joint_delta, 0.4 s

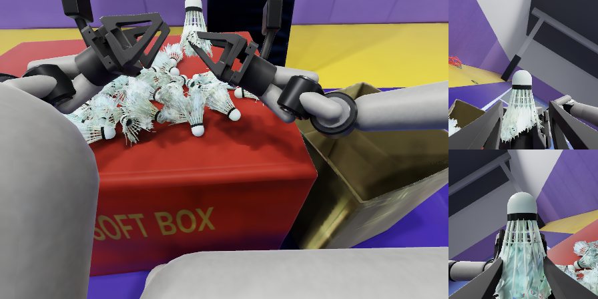R joints -74 49 -89 -121 113 -33 -37, 434 96 614, 26 88 41, 85 -1 -53, 30. L joints -48 96 -55 -126 120 -4 -71, 442 153 634, 26 -87 43, -85 1 53, 43. Torso joints 22. Base. Camera 61 59 750, 69 -2 -72, -2 -100 0

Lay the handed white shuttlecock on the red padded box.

R500499501500501500499499 L500478509500495500520499
